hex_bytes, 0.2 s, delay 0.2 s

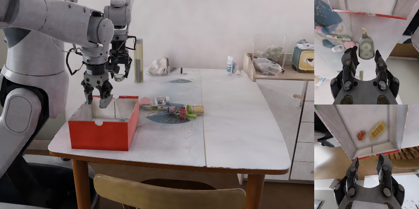R -195 356 943, -4 99 12, 93 8 -37, 54. L -159 349 1258, 0 100 -4, -100 0 -3, 47. Camera 512, 0 36 93, 100 0 0

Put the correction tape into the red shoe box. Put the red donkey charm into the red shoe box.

76090D74D79885A8D86AB96087D7D57FE7E9827FBD
